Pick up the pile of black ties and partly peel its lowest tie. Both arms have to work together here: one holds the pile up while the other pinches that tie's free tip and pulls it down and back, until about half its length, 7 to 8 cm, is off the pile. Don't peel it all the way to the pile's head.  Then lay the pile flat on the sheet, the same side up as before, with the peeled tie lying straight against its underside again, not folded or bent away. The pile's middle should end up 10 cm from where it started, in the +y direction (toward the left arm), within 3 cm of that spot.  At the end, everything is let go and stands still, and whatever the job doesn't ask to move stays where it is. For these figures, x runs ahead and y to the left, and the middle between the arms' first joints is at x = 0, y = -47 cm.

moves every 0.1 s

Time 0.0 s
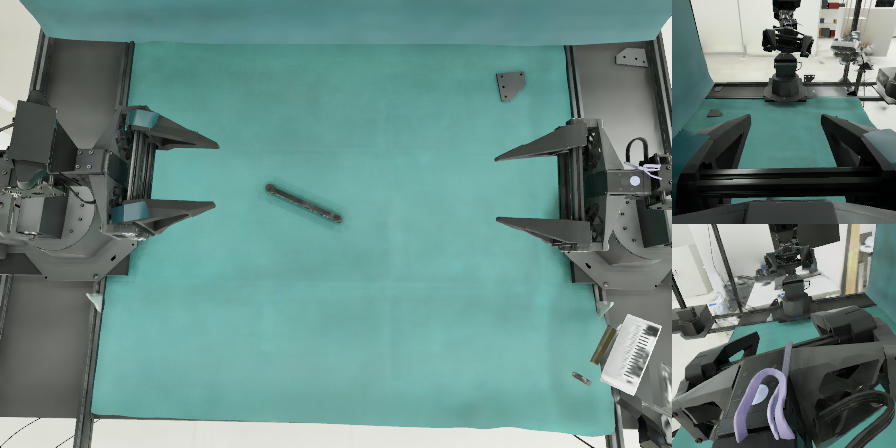C577 R548624288400501500500486599065 L465621291600500498498498400066

L500503501
L501505502500501501500
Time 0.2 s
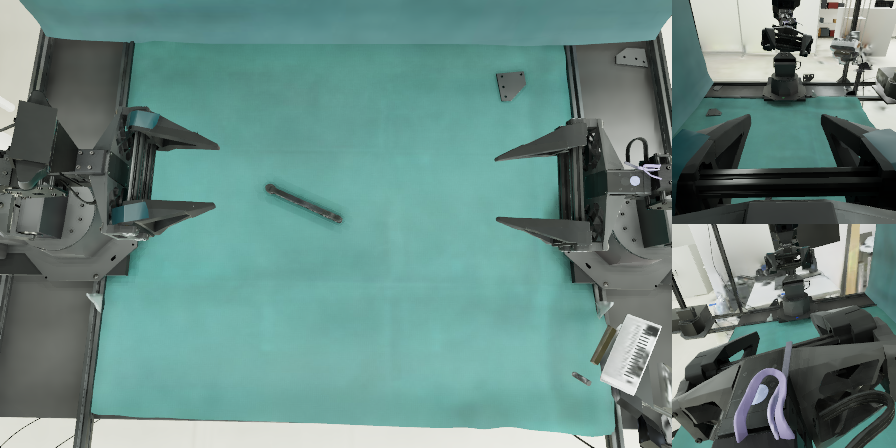C577 R548624288400501500500486599065 L465622290600500498498497400066

L502509504501502502500
L502512507503502503500
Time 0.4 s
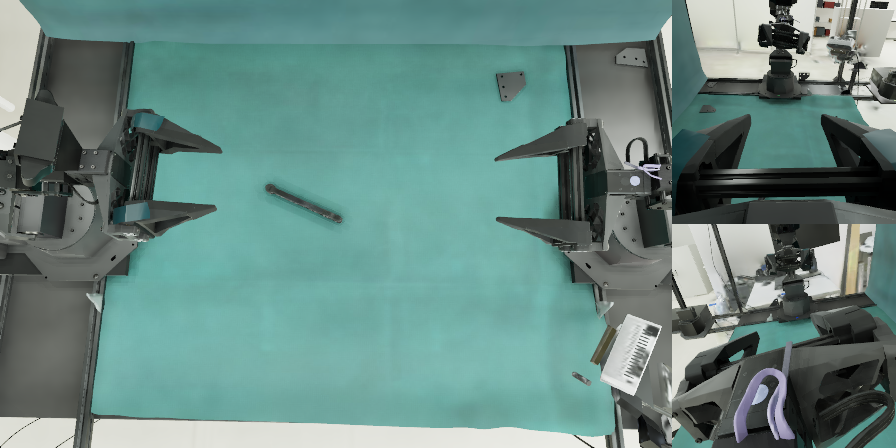C577 R548624288400501500500486599065 L465624291600501496496494400066

L502518509506503505500
L503522509507504506500
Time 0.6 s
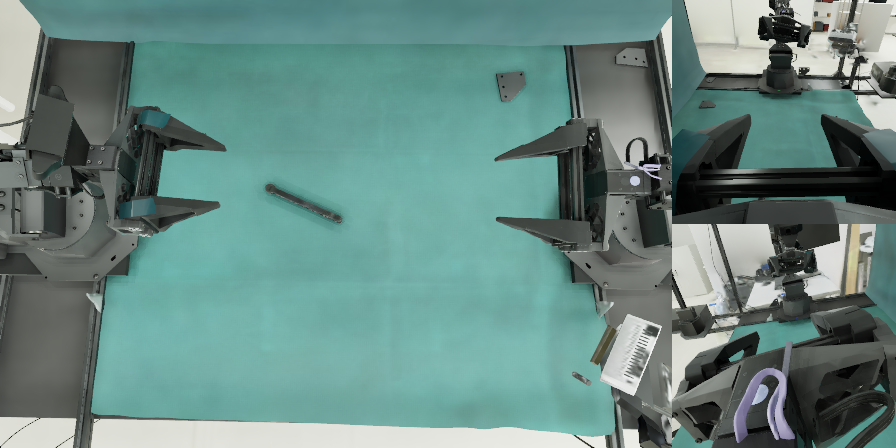C577 R548624288400501500500486599065 L465627292600504494495496400066

L504530511507506508500
L505537513506507509500
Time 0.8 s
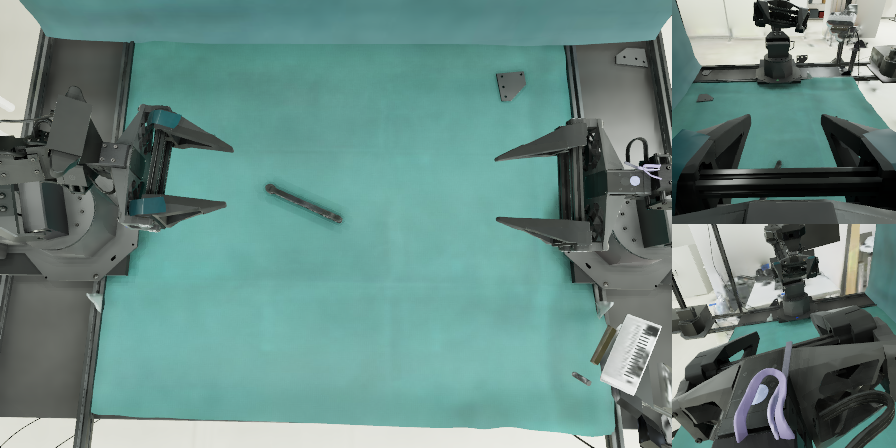C577 R548624288400501500500486599065 L467632294599509491491499400066

L503529511504506507500
L503529511502506507494
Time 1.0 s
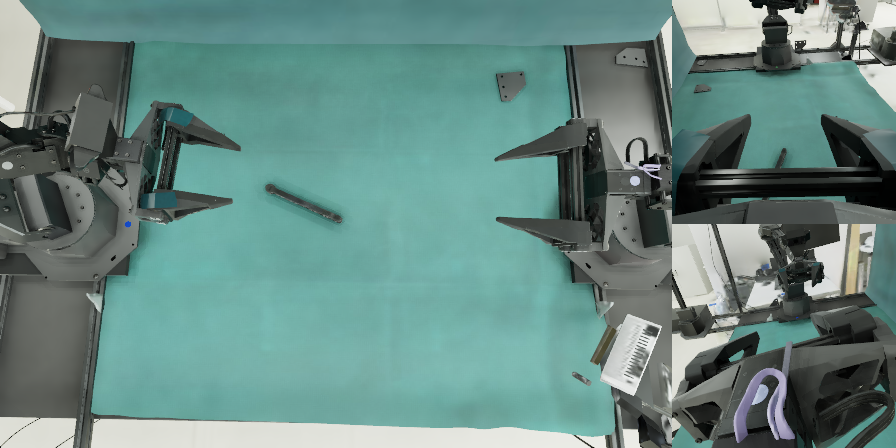C577 R548624288400501500500486599065 L467638296598514487487501401065

L504533511502507508494
L503533513502506508500
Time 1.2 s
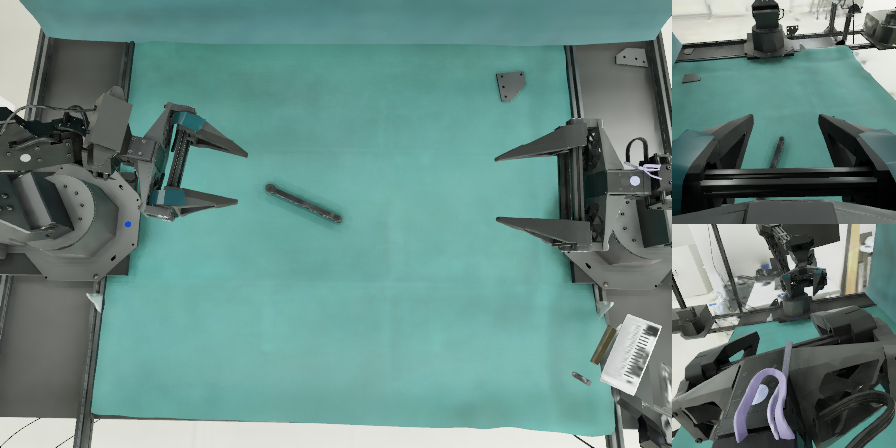C577 R548624288400501500500486599065 L468645297596520482482500402061

L504533514503506508500
L505534514503506508500
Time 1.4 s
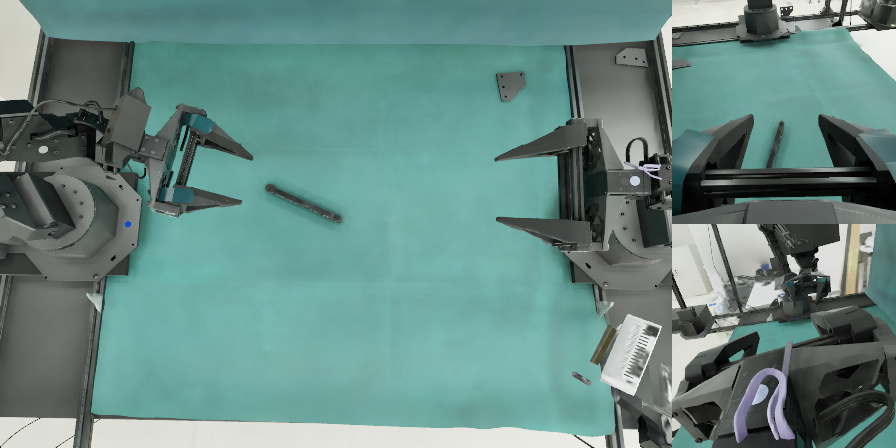C577 R548624288400501500500486599065 L468652299594527478477500403061

L506532516503506507500
L507532517503507507494
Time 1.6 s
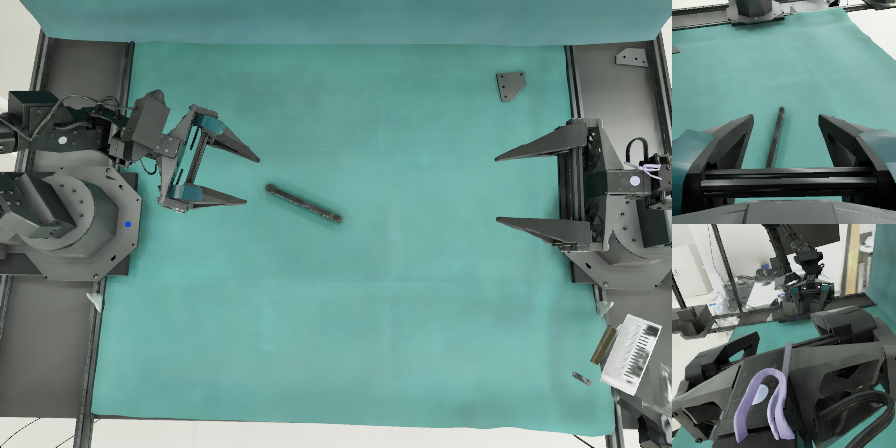C577 R548624288400501500500486599065 L469659301591532474473500404060

L507532518503507508494
L507531518503506508500
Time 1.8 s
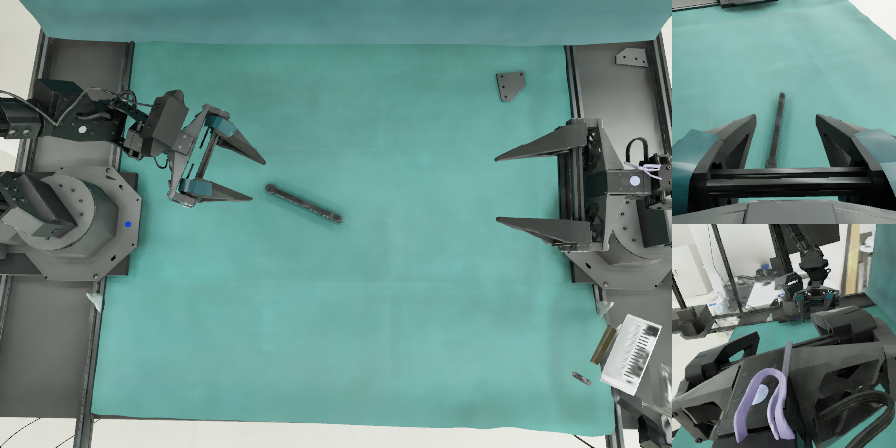C577 R548624288400501500500486599065 L470665303588538470468499405056

L506529517503505507500
L506523515503505505500
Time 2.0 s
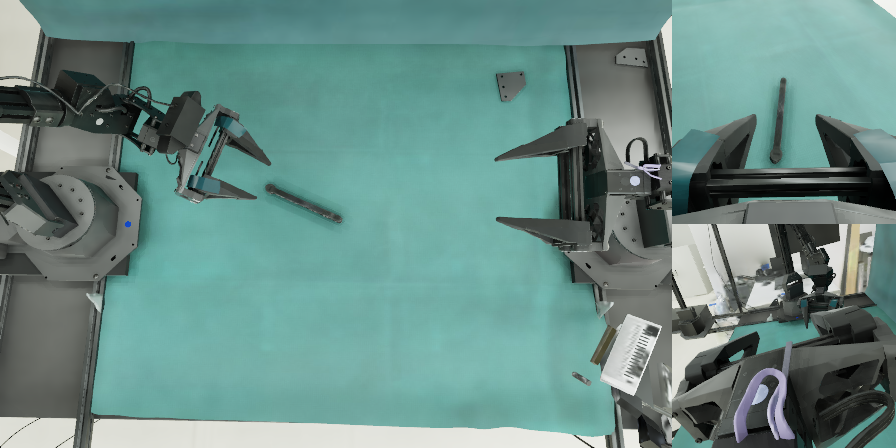C577 R548624288400501500500486599065 L471671305584543467464498407055

L505519513503504504500
L504514512503503502500
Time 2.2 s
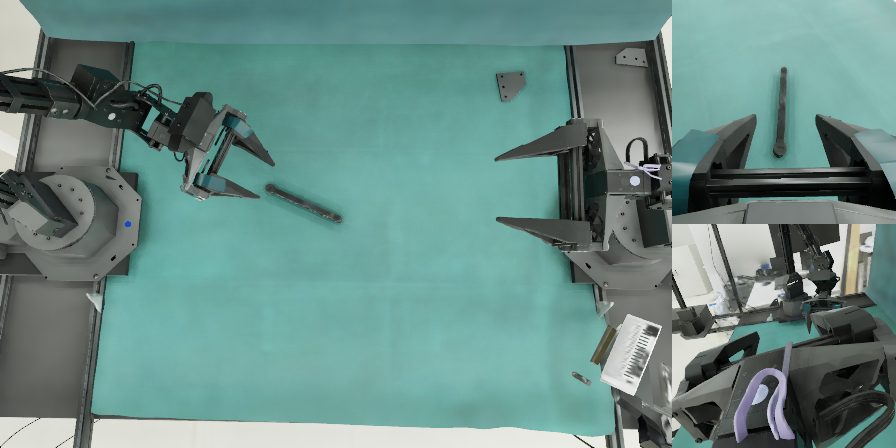C577 R548624288400501500500486599065 L471675306581546465461497408055

L503510511503502502500
L503504509
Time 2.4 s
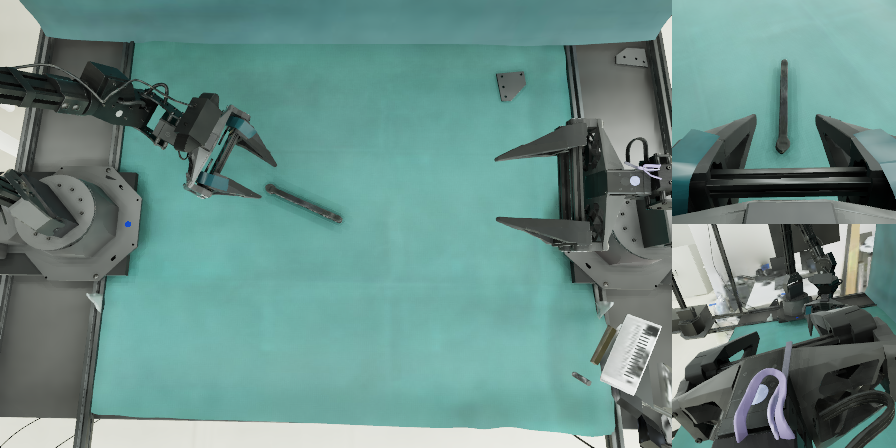C577 R548624288400501500500486599065 L471678307580548463460497408055

L503502509
L503502508502500500500
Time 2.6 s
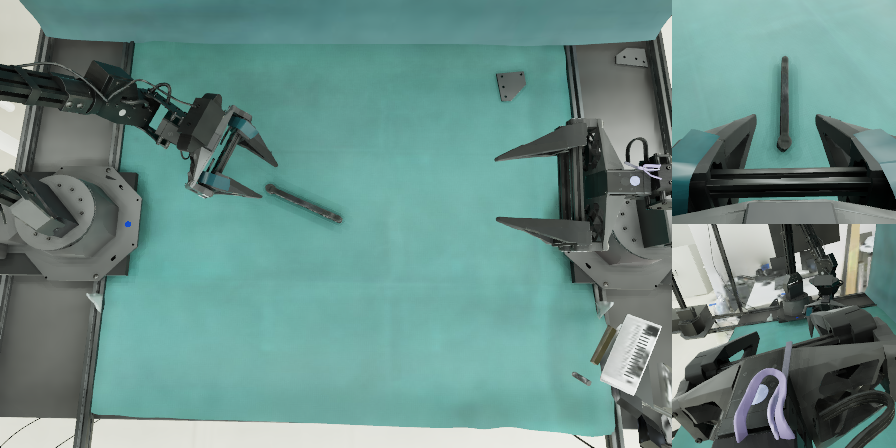C577 R548624288400501500500486599065 L472679307579549463459497409055

L503503508
L503503509503501500500
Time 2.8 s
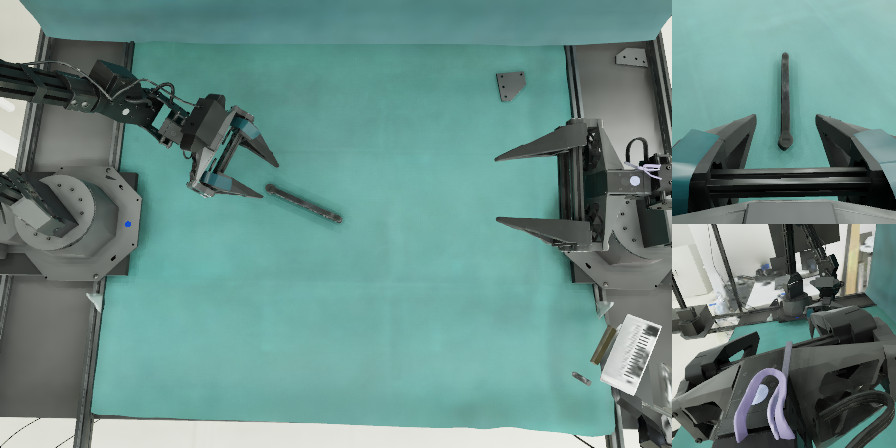C577 R548624288400501500500486599065 L472680307578549462458497409055

L503503509
L502503509503500500500
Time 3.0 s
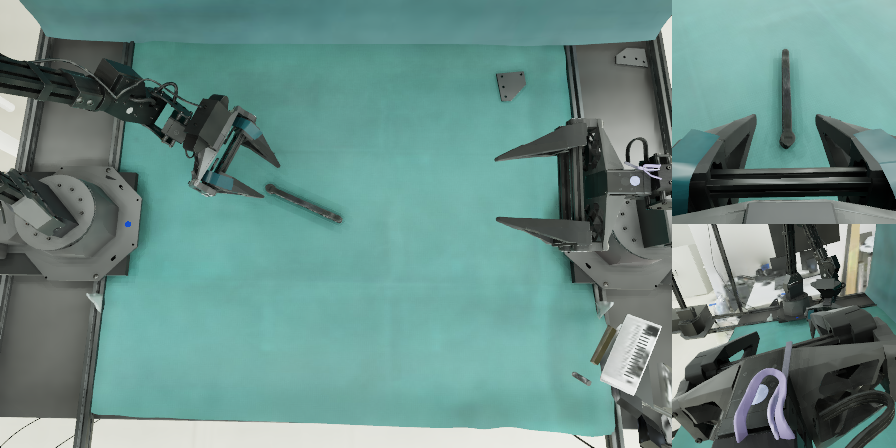C577 R548624288400501500500486599065 L472682308577550462457497410055

L502500508
L502498507
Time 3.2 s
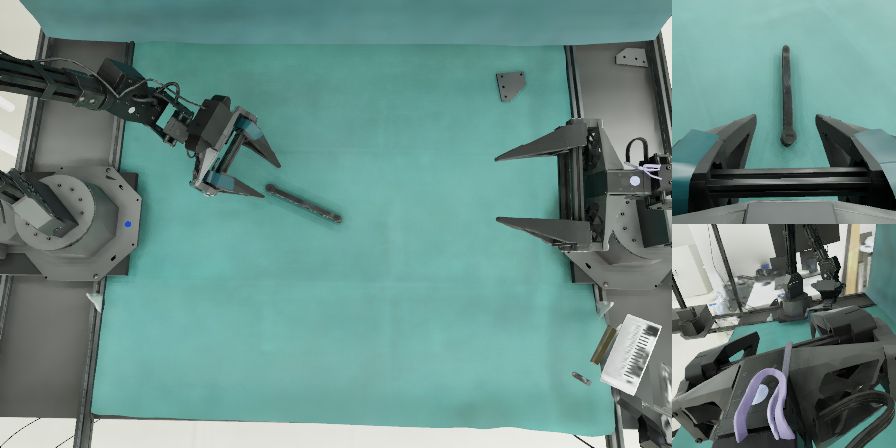C577 R548624288400501500500486599065 L472682308577551462457497410055

L502495507
L502495507
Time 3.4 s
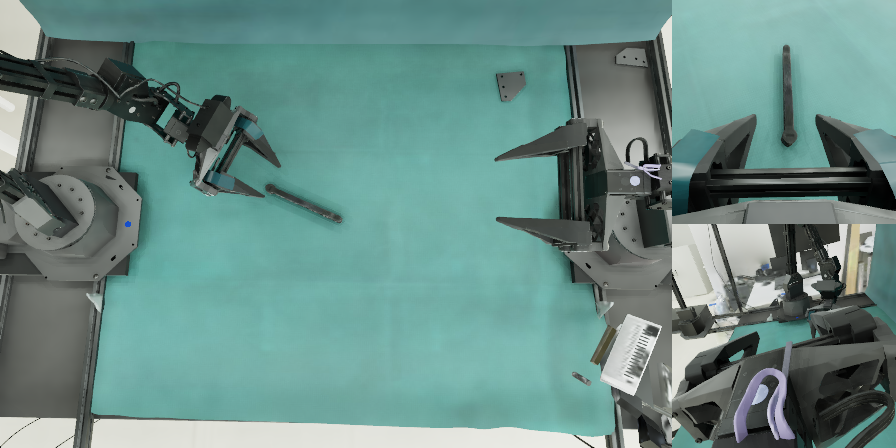C577 R548624288400501500500486599065 L472683308577551462457497410055

L501495506
L501495506
L502495507
L501495506
L501495506
L502495507
L502495507
L501495506
L501495506
L507499502501499498491
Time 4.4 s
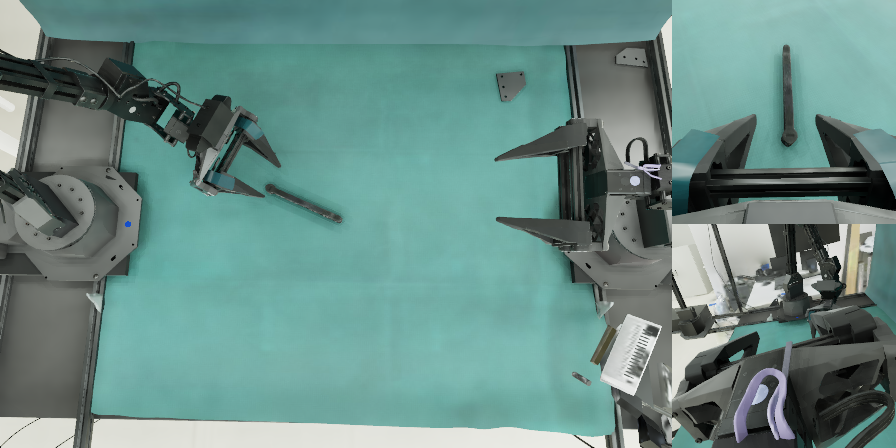C577 R548624288400501500500486599065 L472683308577551462457497410053

L513504498501498498491
L517508493502499499487
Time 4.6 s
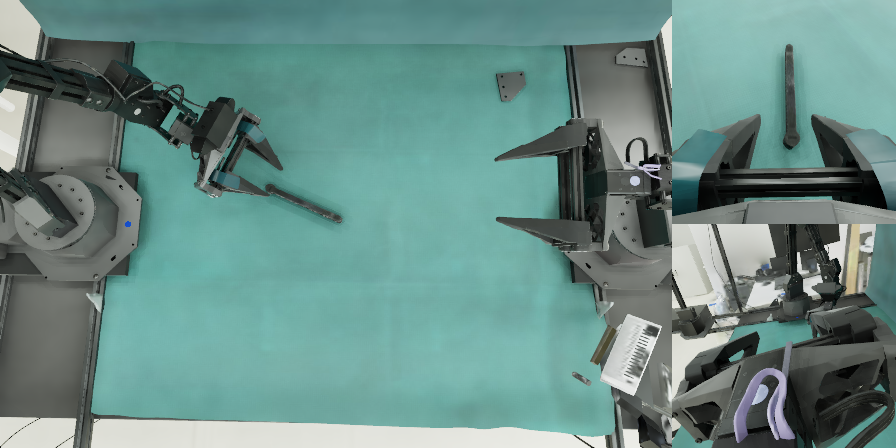C577 R548624288400501500500486599065 L474685308577551462458497409045

L518508491502500499491
L517506493502499498495
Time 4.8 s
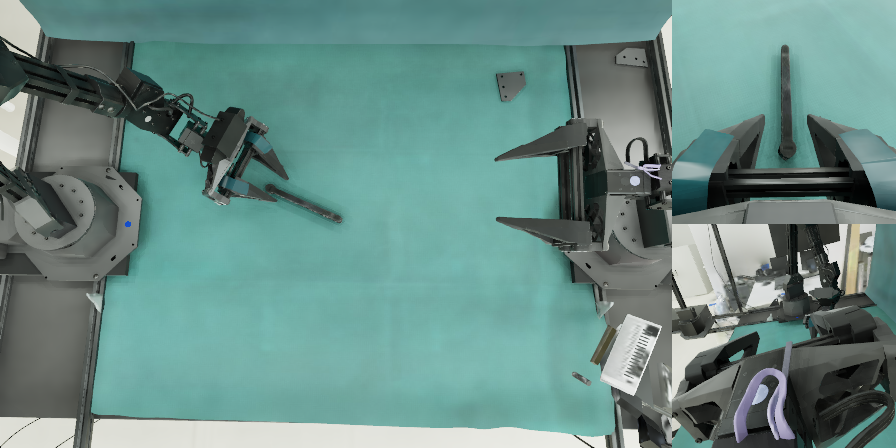C577 R548624288400501500500486599065 L477687305577552462457497410039

L512502498502499498500
L509502500
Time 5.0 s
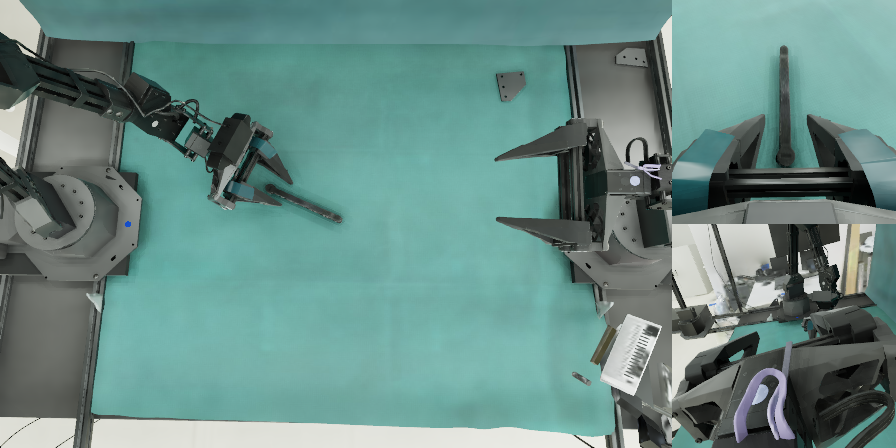C577 R548624288400501500500486599065 L478689304577552462458497409039

L507502501
L507502501
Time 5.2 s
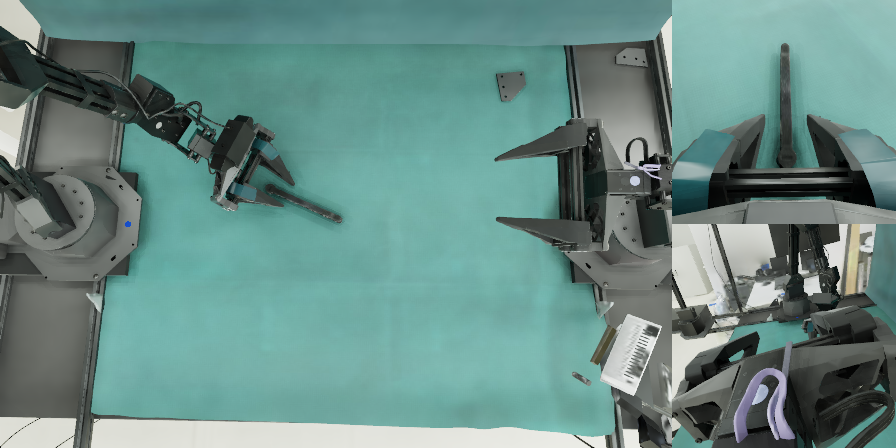C577 R548624288400501500500486599065 L479690304577552463458497409039

L507502501
L506499501
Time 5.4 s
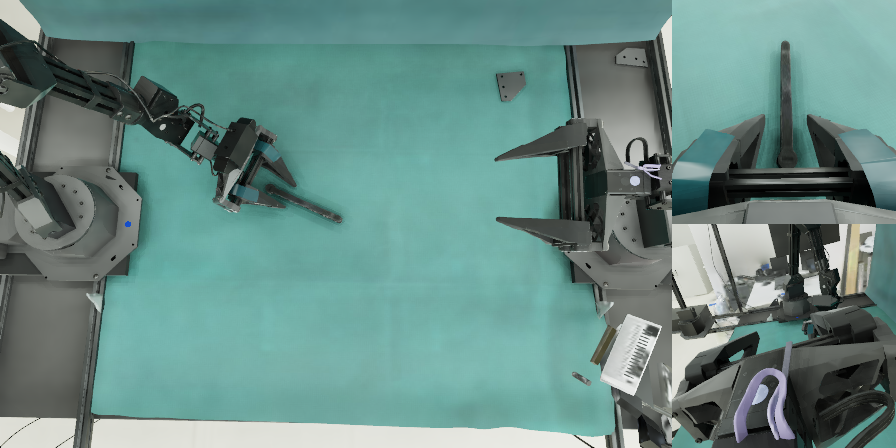C577 R548624288400501500500486599065 L479691304577552463458497409039

L506499501501500497500
L506500501501500497500
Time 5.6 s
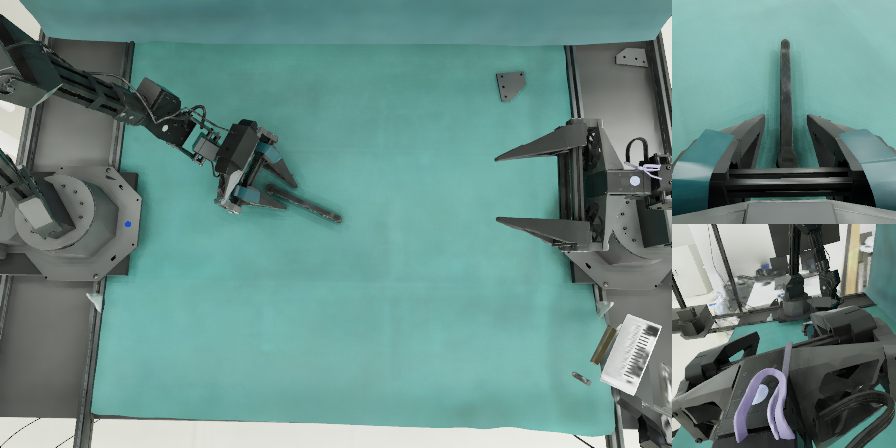C577 R548624288400501500500486599065 L480692304577552463458497409039

L506500502501499497500
L505497501501499497500
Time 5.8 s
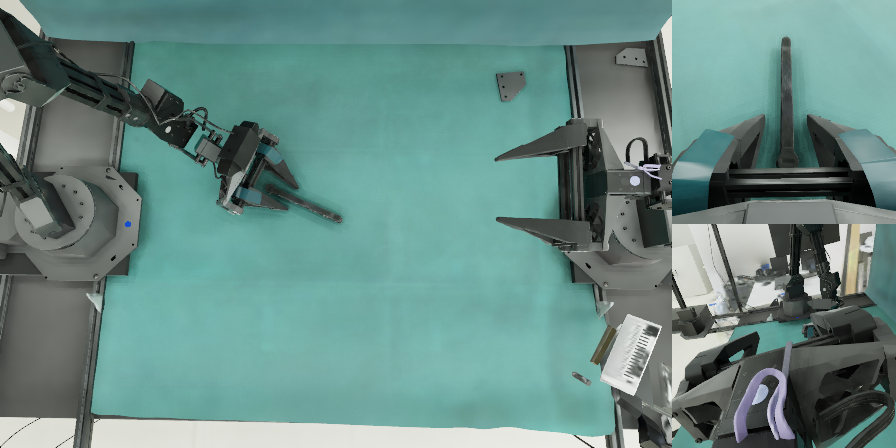C577 R548624288400501500500486599065 L480693304577552463459496409039

L504495501
L503494502
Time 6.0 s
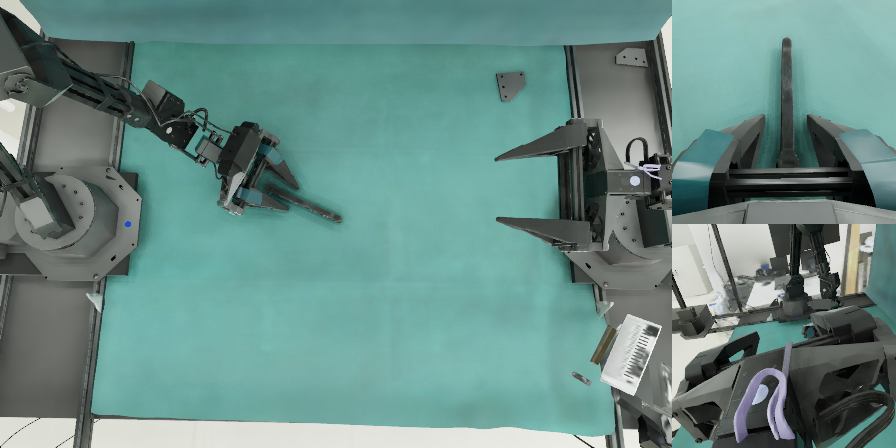C577 R548624288400501500500486599065 L480694303577551463459496409039

L503494502
L503494502
L503494502
L503494502
L503494502
L503494502
L503494502
L503494502
L502494501
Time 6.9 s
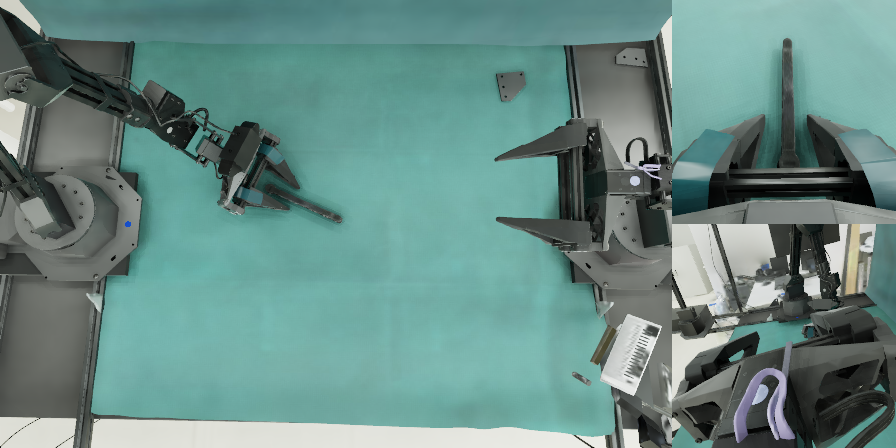C577 R548624288400501500500486599065 L481693304577551463459497409039

L502495501
L502495501
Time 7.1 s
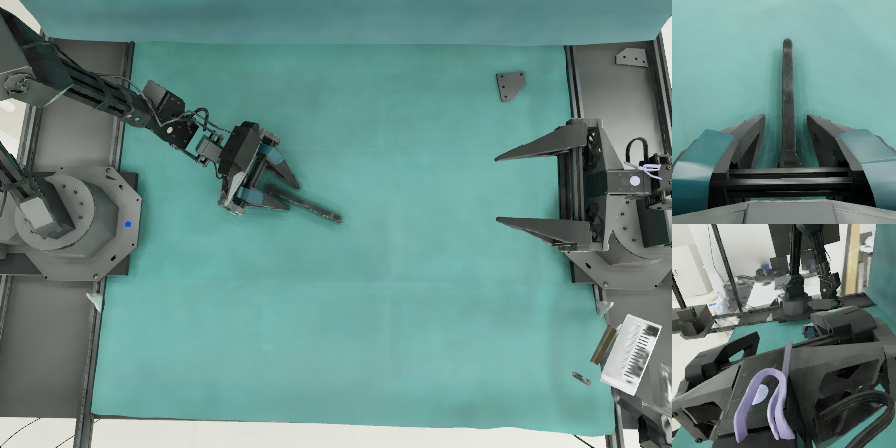C577 R548624288400501500500486599065 L481693304578551463459497409039

L501495501
L502495501
L502495501
L501495501
L501495500
L501495501
L502495501
R498502501497500500500 L502495501501500499462
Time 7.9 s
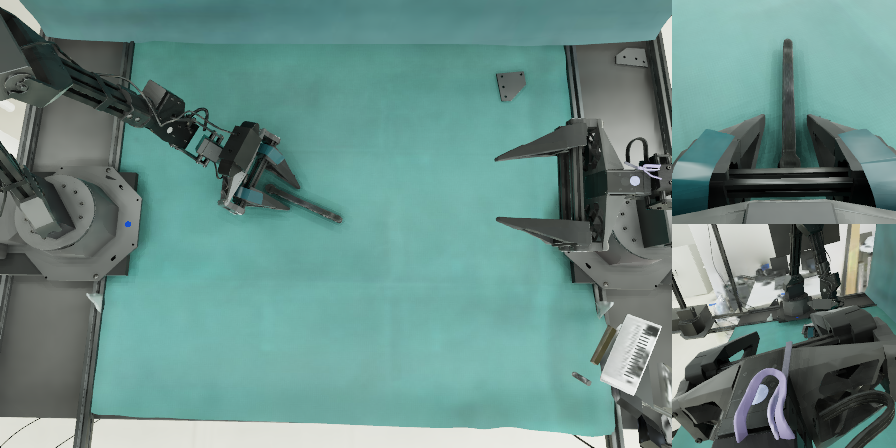C577 R548624288400501500500486599065 L481693304578551463459497409031

R497503502493500500500 L501496501501501499462
R494507504488500500495 L501495501501500499477
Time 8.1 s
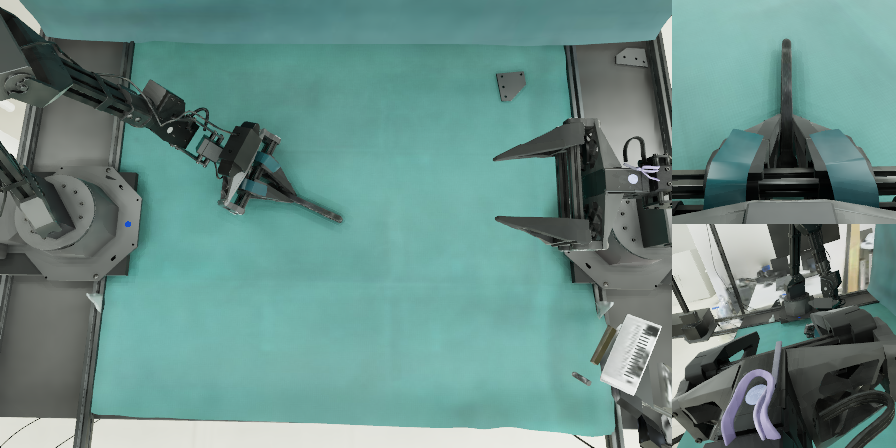C577 R548624288400501500500492600065 L481693304577551463458497409007

R492510505484500500495 L501495501501500499494
R490511505483500499492 L502495501501500499494
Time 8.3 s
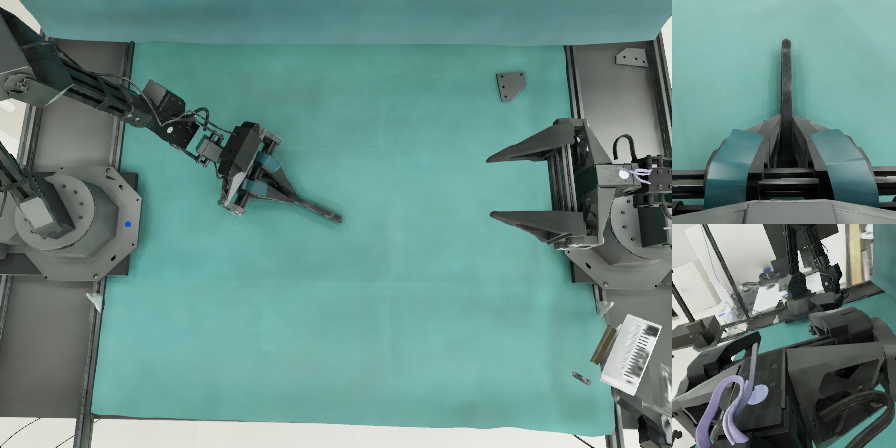C577 R546626289400501500500503600060 L481693304577551463458497409007

R490512504482500499495 L502495501501500499494
R490512505481500500493 L502495502
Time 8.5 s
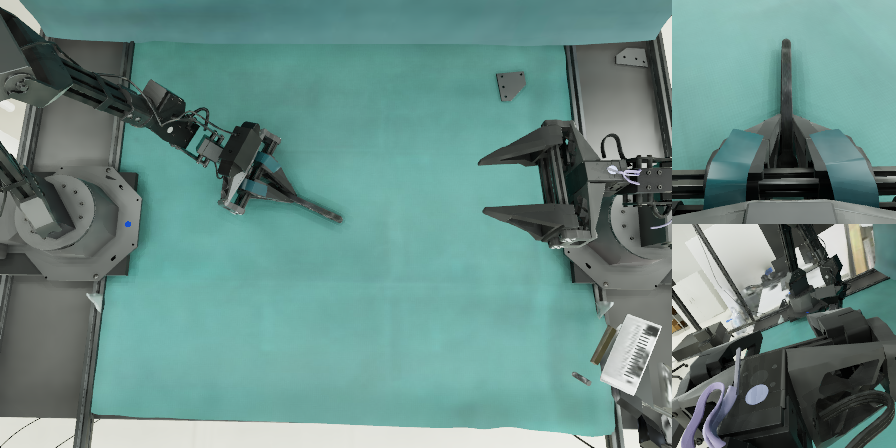C577 R545628290400501500500515599056 L481693304577551463458498409007

R490512505479500500495 L501495501
R490512506479500500493 L501489501
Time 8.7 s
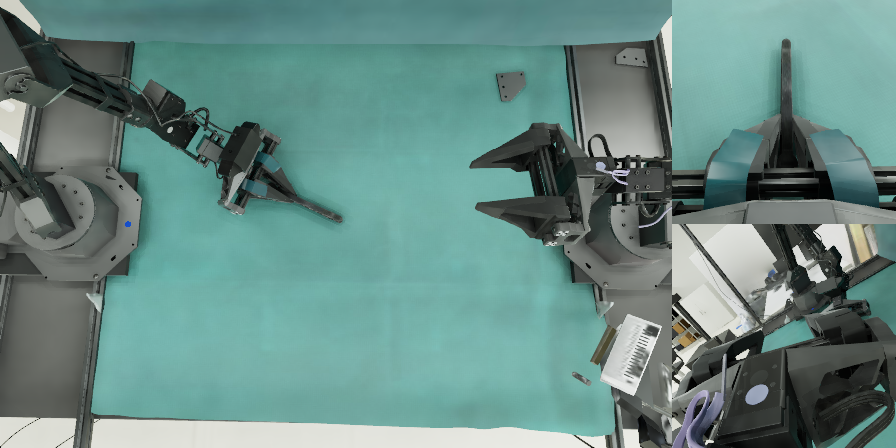C577 R543630291400501501501528596052 L481693304577552463458497409007

R490512505480500500495 L501483501
R491512505480500500493 L502474501501498497494
